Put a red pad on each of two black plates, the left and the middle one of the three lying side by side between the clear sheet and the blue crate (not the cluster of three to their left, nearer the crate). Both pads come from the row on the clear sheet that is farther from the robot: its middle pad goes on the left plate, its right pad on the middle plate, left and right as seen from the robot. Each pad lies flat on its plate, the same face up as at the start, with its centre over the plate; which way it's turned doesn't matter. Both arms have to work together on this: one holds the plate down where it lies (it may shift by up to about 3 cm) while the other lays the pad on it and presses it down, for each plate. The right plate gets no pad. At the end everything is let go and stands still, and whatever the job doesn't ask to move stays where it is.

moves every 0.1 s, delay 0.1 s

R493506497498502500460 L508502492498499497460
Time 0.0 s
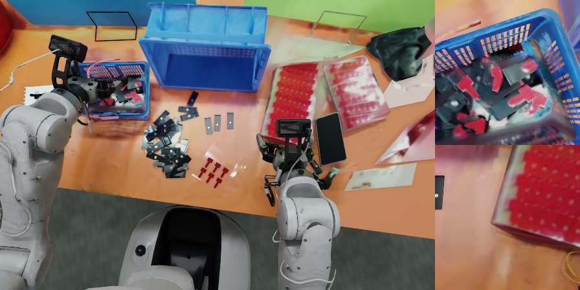C580 R541668284498559581600502501121e540662161 L424665326522559577596502471120e388654206

R485511494495503501460 L516505484496498493460
R476516491493504502460 L525509478494498490460
R475517490493505502460 L528511476493498489460
R472518490493504502460 L530511476493498489460
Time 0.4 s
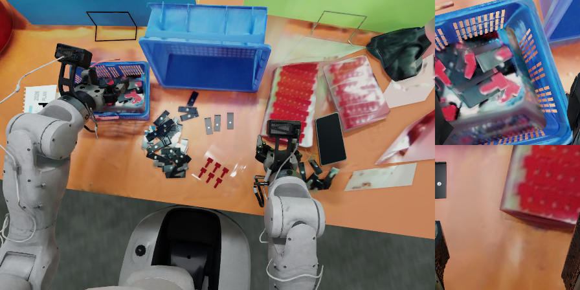C580 R536673282502565576600503495072e537662161 L430667320526561575596490474071e392656203

R482511493495502501460 L519507485495499494460
R482513493495502501471 L520509486495499493460
R481517491493505501484 L526511485494497491465
R474520489492505502494 L532514481493497489480
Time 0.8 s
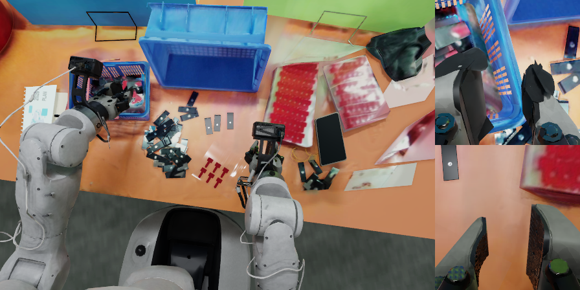C580 R528679278506571570599503489024e532663161 L439670313531564570595477479012e397657199

R482512494495502502500 L521509488496499493500
R483513494495502501500 L521510490496499493500
R481517491493505501500 L527514489494497491500
R474520489492505502500 L533518485492497489500
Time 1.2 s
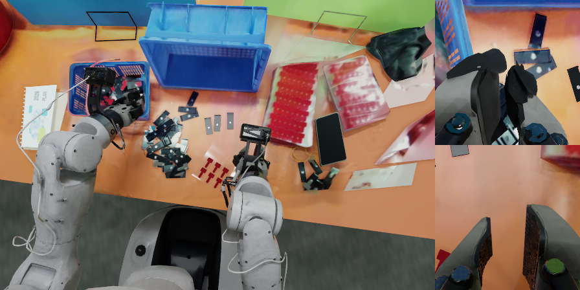C580 R521685275509577563598503483020e527663162 L449674308536565567592465484000e403658195

R483512494496502501500 L521512490495499493500
R484513494495502501500 L521513493495499493500
R482518491493505501500 L527516493494497491500
R475521489492505502500e471497501 L533520491493497490500
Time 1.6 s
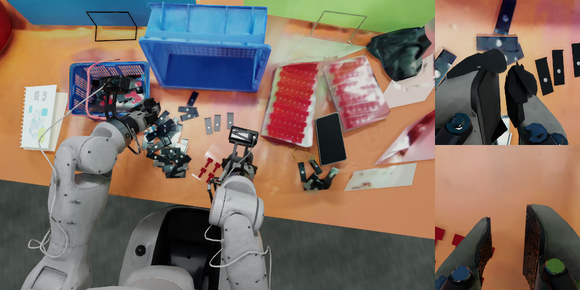C580 R515692271511582556597503476020e521663163 L459680305542565563588453490000e410658192

R484513494495502502500e475497498 L522514493495499494500
R483514492495503502500 L521514495495499493500
R483519490493505501500 L527517497494497490500e505499502
R477522488492504502500 L530520496493497490500e505499504
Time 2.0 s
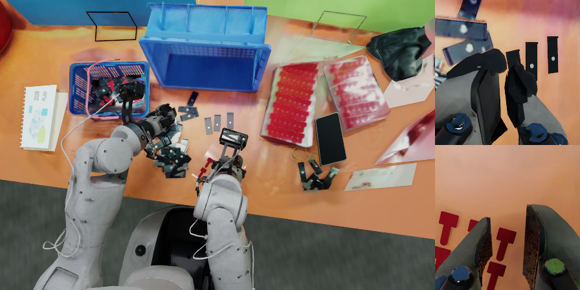C580 R508698268513586549595503470020e513662163 L469685303548564560581442496000e416658191

R485514492495503501500 L519514497495499495500
R493505497e495499501 L508506499e501500502
R493507496497501501500e493499501 L510505500498499497500
R491511495496502501500 L515509500497499495500
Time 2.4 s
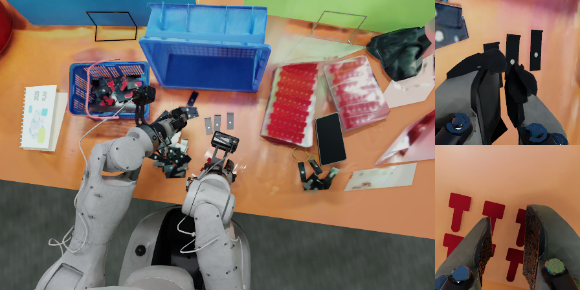C580 R503703266513589543594502467020e509662164 L476690302552564557577436502000e417657192

R493508496497502500500e501500503 L511507500498499497500e500500504
R494506497498502500500 L508505501498499497500e496500505
R494506498498501500500 L508506500498500497500
R496504498e502501502 L505506500e499500503
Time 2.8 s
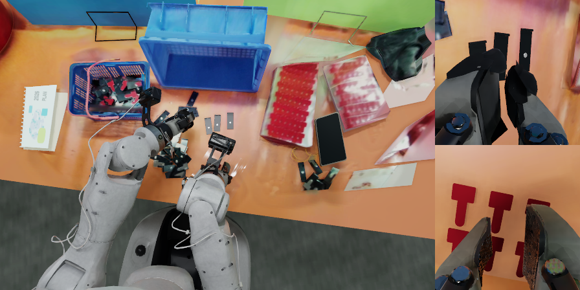C580 R500706264514591539593501464020e508662165 L481693301555563556573432505000e418657193

R496503498499501500500 L505504500499499499500
R496504498499501500500 L507503501499499498500
R496503498e500500501 L505503500e497500503
R497503499 L504502500e494501504
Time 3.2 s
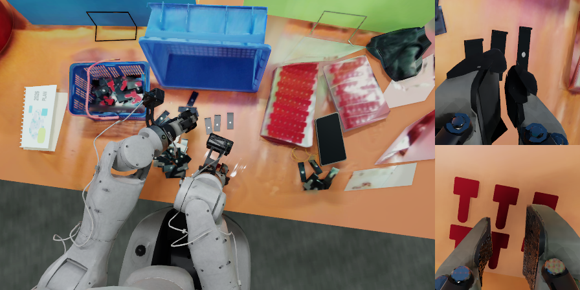C580 R498708263514592537593501463020e508662165 L483694301556562555571430507000e418657194

R497504499499501500500 L504504501500500499500
R496505497498501501500 L506505500499500498500
R497502499e501500503 L503503500e498500503
R497502499499501500500 L504502501499500499500
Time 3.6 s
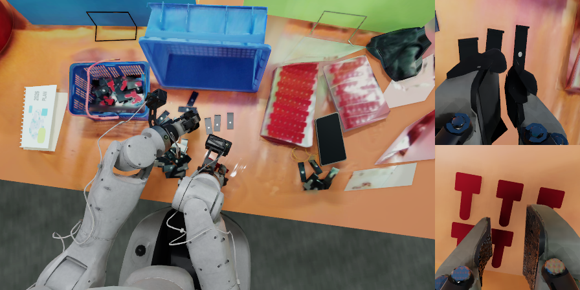C580 R497709262514593535592501462020e508662165 L485696301557561554569428508000e417657195

R498502499 L503502501
R498502499 L501502500
hold
hold
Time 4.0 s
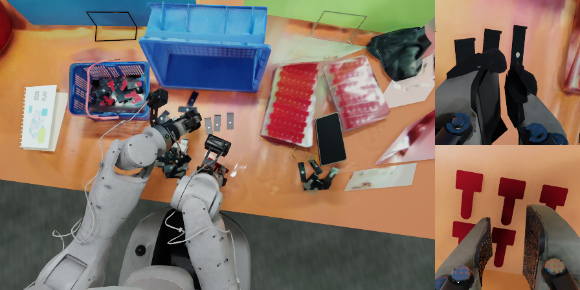C580 R497710262514593535592500461020e508662166 L486696302557561554569428508000e417657195

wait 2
R499503500498500501500
R499505501497500501500
R501504501
R501504501498500501500
R500506501
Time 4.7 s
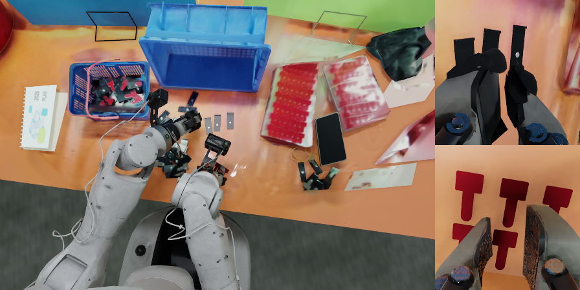C580 R497711262513594532592500461020e507662167 L486696302557561554569428508000e417657195

R501505501
R500505500498500501500
R501506500497500501500
R501504501
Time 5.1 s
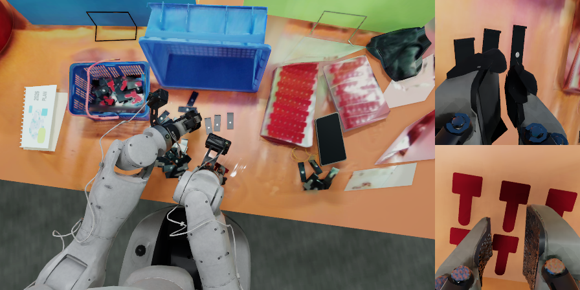C580 R497713262512595529592500461020e507662168 L486696302557561554569428508000e417657195

R501503501e494498500
R500503500e494498499
R500504499
R500504499
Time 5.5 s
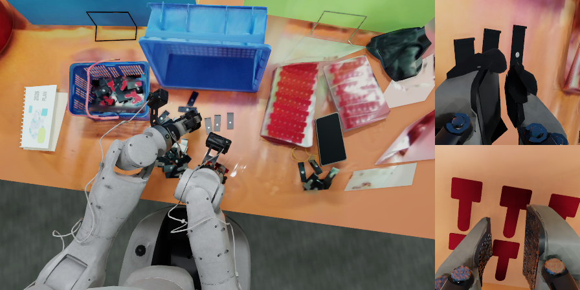C580 R497714263512595529592500461020e506661169 L486696302557561554569428508000e417657195

R500504499
R500500500
hold
hold
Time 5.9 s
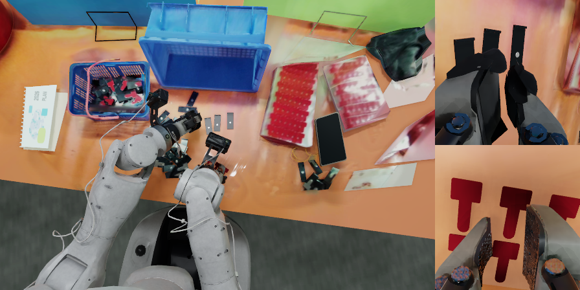C580 R496715263512595529592500461020e506661169 L486696302557561554569428508000e417657195

hold
R500501500500500500485
R500502500501500500485
R501502500500500500492
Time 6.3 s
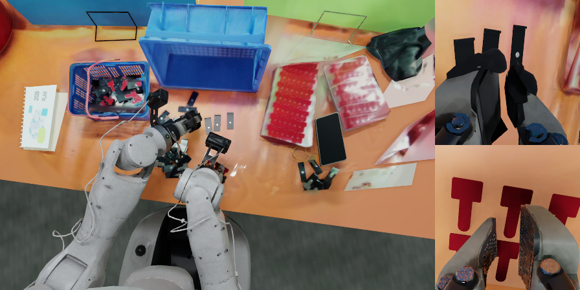C580 R496715263512595529592500461010e506661169 L486696302557561554569428508000e417657195

hold
hold
hold
hold
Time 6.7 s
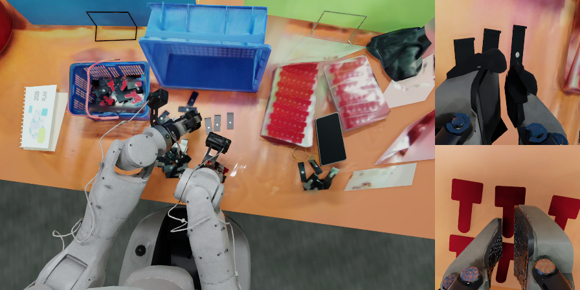C580 R496715263512595529592500461007e506661169 L486696302557561554569428508000e417657196

R500495502500498500500 L503508506
R500490504501495501500 L506515512
R499488512502490502500 L508522516
R499487519502485503500 L509525518
R500490523502484503500 L507530515e501494524
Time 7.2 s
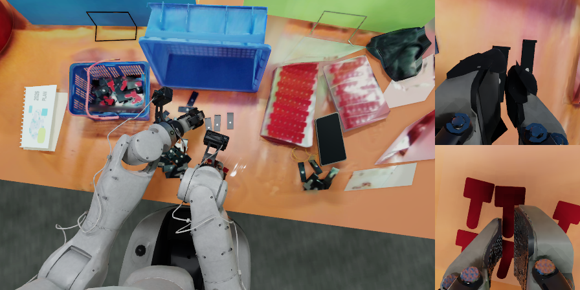C580 R495712265506595530596503472007e508662171 L488703306557561554569428508000e419656200

R501493524502484503500 L506532513e499494524
R500496523501484503500 L500525506
R501496524502484503500 L497515499
R501497525502484503500 L498505499
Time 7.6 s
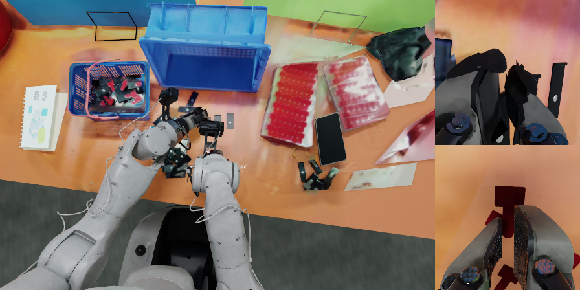C580 R495711273493595531600508496007e514662178 L490713310558561554569428508000e419654207

R501499525502484503500 L498503499
R502498516501491501500 L499502499
R502498514501492501500 L499502499
R499500514501489502500 L498502499e492500503
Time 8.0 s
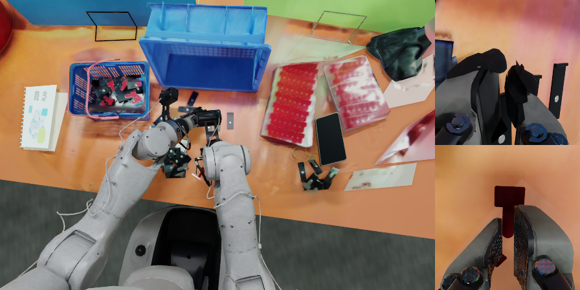C580 R495711281484594530598512515007e518661186 L490714310558561554569428508000e419654207

R501500515501491502500 L498502499e491500504
R501499510501495501500 L498502500
R500498508501496501500 L499502500
R499499508501495501500
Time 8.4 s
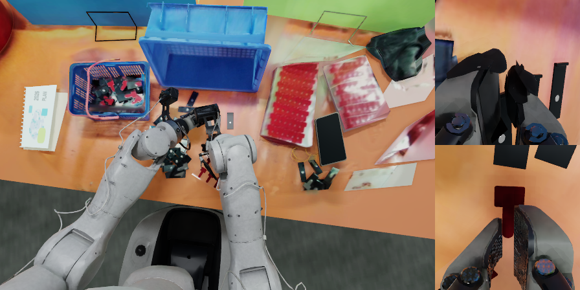C580 R494711285478594528595514526007e520660191 L490714310558561554569428508000e417654208

R500499510501494501500
R500499509501494501500e512497511
R500499509501495501500e514497511
R501499508501495500500
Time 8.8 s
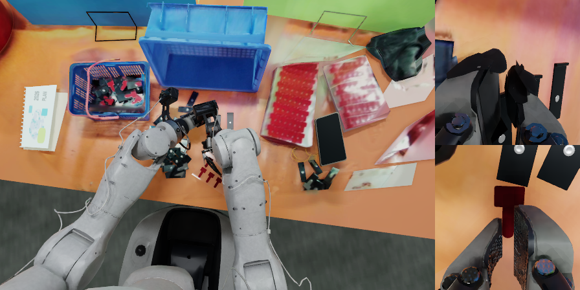C580 R494711288474593527593516534007e523659194 L490714310558561554569428508000e417654208

R500498506501497500500
R500498503 Le493500503
R499499501 L499502499e493500503
R499499501 L499502499
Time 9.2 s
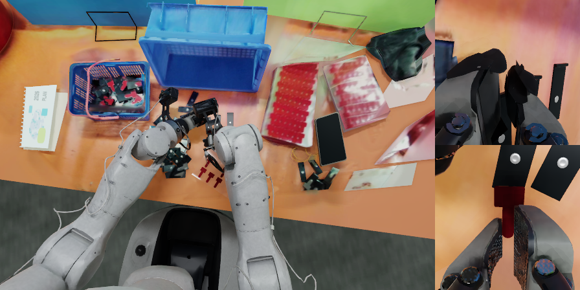C580 R494711289473593526592516537007e525659196 L490714310558561554569428508000e417654208

R499499501 L499502499
R499499501 L499502499
L499502499
L499502499
R497501508 L499502499
R494503516 L499502499
R493505516 L499502499
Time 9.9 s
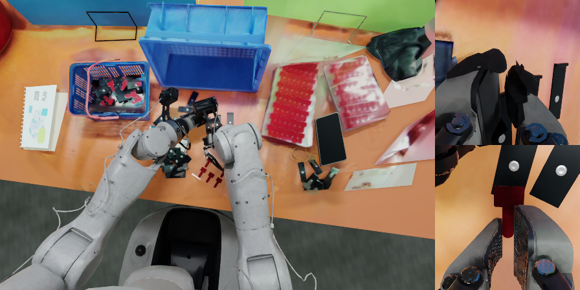C580 R494712291473593527592516537007e524658197 L490714310558561554569428508000e416654209

R495507513 L499502499
R498507506 L499502499
R499504502e506498504 L499502499
R499502500500499500509e507499503 L499502499
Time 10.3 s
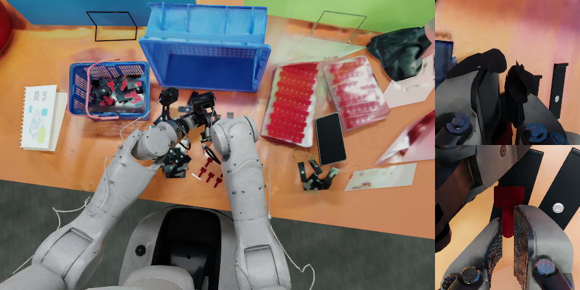C580 R492714295473592527591516537007e524656202 L490714310558561554569428508000e416654209

R502501501500499499509 L499502499
R501497501500500500507 L499502499
R501495500 L499502499
R500496501 L499502499
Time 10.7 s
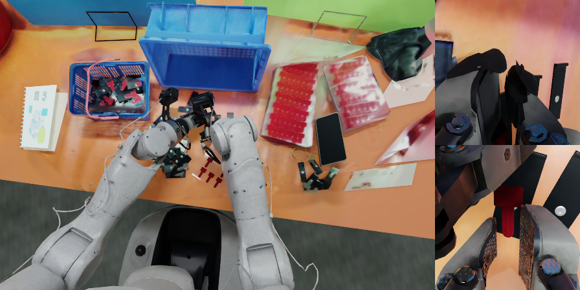C580 R492714295473593526591516538014e525656202 L490714310558561554569428508000e416654209

R499498503 L499502499
R499500502500500500485 L499502499
R499501501500500500485e507498503 L499502499
R500503500500500500493e508498503 L499502499
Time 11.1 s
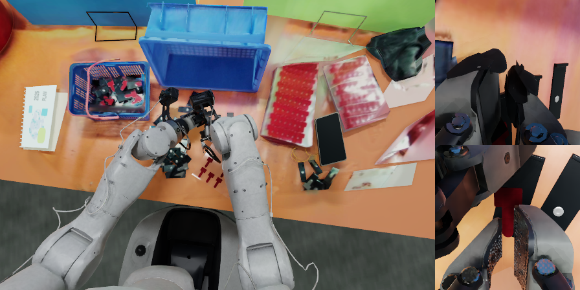C580 R491713296472592527591516538004e525655203 L490714310558561554569428508000e416654209

R502506501 L499502499
R501506500 L499502499
R501506499 L499502499
R501505498 L499502499
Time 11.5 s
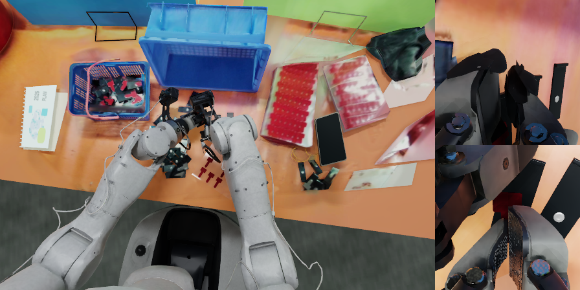C580 R492715296472592527591516538000e527655203 L490714310558561554569428508000e416654209

R501504498 L499502499
R501504497 L499502499
R501504497 L499502499
R501504497 L499502499
R501504497 L499502499
R501504497 L499502499
R501504497 L499502499
R503498494499502499500 L499502499
R505492490499504499500 L499502499
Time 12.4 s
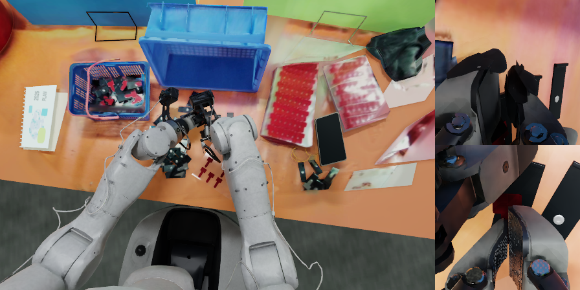C580 R492714296473592527591516538000e527655202 L490714310558561554569428508000e416654209

R507490482499510498520 L499502499
R509489477500515497520 L499502499
R507493471500516497516 L499502499
R507496469500517497500e506510469 L499502499
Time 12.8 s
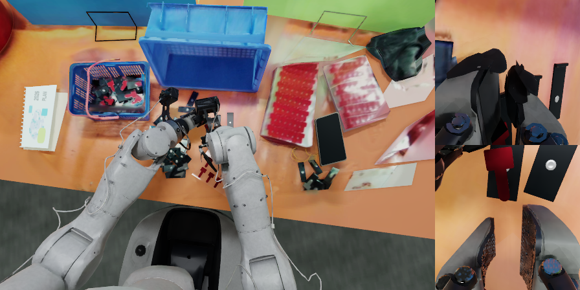C580 R495711289481593531597513522017e527659195 L490714310558561554569428508000e416654209

R507499468500517496500e506509470 L499502499
R508500469500516496500 L499502499
R505501468500516497500 L499502499
R506502468500516497500 L499502499
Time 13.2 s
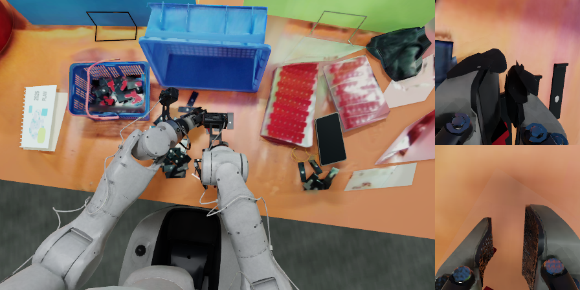C580 R499710278494594534600507497019e528662184 L490714310558561554569428508000e416654209

R502502480500509498500 L499502499
R502502482500508499500 L499502499
R505500482500510498500 L499502499
R503502479499509498500 L499502499
